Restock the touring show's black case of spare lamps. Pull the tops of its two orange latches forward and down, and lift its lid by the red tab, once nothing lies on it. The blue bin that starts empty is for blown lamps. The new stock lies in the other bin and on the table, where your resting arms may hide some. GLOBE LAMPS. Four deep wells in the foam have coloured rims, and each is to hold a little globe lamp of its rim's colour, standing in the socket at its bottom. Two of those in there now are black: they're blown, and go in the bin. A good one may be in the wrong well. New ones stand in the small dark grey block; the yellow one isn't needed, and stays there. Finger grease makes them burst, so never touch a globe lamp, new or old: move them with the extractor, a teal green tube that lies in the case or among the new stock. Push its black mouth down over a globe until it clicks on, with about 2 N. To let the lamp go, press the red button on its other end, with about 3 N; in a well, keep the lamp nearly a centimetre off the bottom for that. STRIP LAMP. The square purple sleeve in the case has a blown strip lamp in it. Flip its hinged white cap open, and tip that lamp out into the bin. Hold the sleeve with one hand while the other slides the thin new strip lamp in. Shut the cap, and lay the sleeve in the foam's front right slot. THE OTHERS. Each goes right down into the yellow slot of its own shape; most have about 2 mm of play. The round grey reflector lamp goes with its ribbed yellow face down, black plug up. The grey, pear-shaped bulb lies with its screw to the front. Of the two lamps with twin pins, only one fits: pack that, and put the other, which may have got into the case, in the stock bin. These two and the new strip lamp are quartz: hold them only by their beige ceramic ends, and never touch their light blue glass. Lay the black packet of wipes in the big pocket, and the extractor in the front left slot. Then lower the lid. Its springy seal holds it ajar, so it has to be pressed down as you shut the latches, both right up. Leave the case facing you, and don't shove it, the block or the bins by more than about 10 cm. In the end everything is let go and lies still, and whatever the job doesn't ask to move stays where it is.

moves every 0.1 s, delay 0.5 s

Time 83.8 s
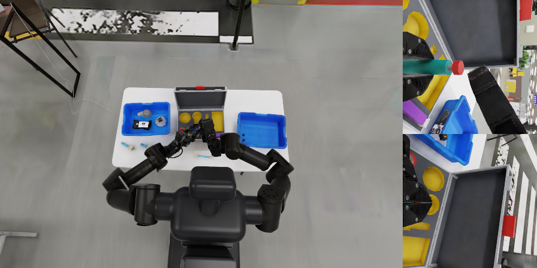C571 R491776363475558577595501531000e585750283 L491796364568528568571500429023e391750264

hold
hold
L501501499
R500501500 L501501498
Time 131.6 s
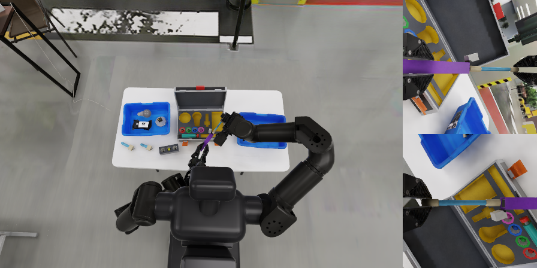C571 R525762364495585552416468543012e592663297 L497792333536527589584532456021e404760229

R495505494
R496505495
R495504495
R496504495
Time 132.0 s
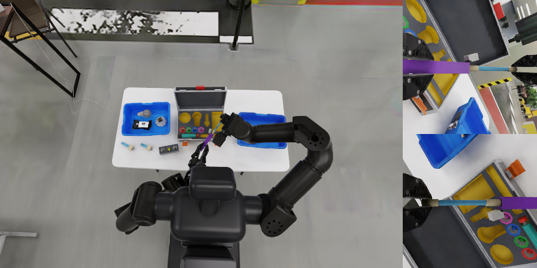C571 R524763363495585552416468544012e591664298 L497792333536527589584532456021e404760229

R496505495
R496505495
R496504495
R496504495
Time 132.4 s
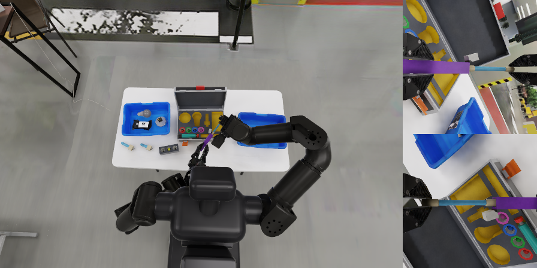C571 R523765362495585552416468544012e590665299 L497792333536527589584533456021e404760229

R495505495
R495505495
R496505495
R496505495
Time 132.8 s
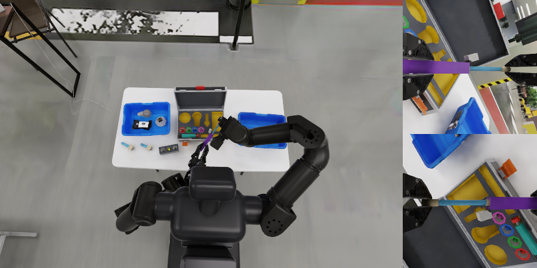C571 R522767360495585552416468543012e589665300 L497792333536527589584532456021e404760229

R496504495
R496504495
R495505495
R495505495
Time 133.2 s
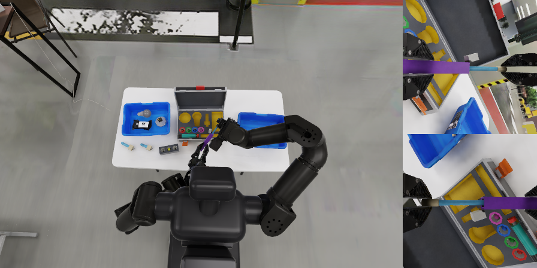C571 R520768359495585552416468543012e588666301 L497792333536527589584532456021e404760229

R496505495
R496505495
R496504495
R496504495
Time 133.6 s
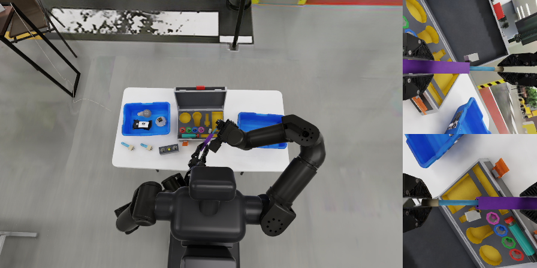C571 R519770358495585552416468544012e586667302 L497792333536527589584532456021e404760229

R496505495
R496505495
R496505495
R496505495
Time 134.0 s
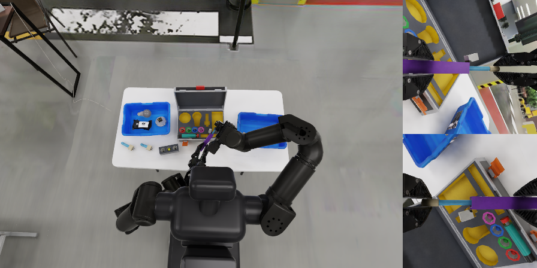C571 R518772356495585552416468543012e585668304 L497792333536527589584532456021e404760229

R496504495
R496504495
R495505495
R496505495
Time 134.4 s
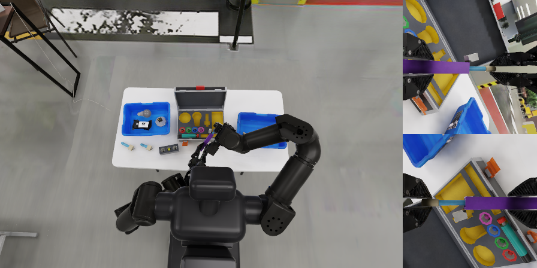C571 R516773355495585552416468543012e583669305 L497792333536527589584532456021e404760229

R496504495
R496505495
R496505495
R498503497
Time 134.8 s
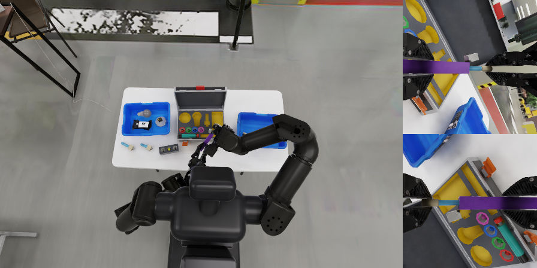C571 R515775353495585552416468543012e582670306 L497792333536527589584532456021e404760229

hold
hold
hold
R499500499500500500514
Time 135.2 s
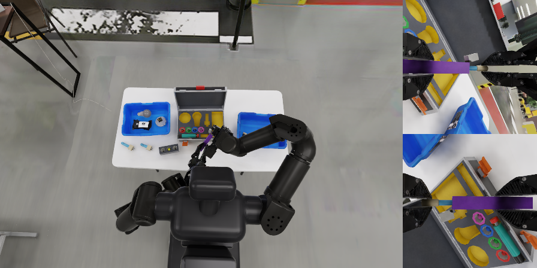C571 R513776352495585552416468543012e580672307 L497792333536527589584532456021e404760229

R500500499500500500512
R500500499500500500509
hold
hold
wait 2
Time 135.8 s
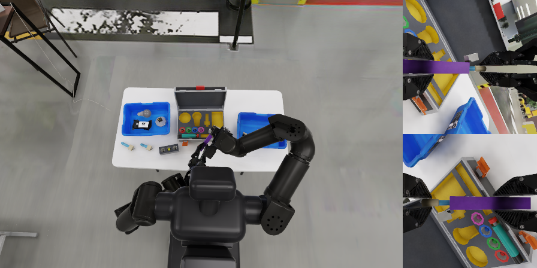C571 R513777351495585552416468543016e580672308 L497792333536527589584532456021e404760229

R504495504
R508489509
R508491509
R505496506
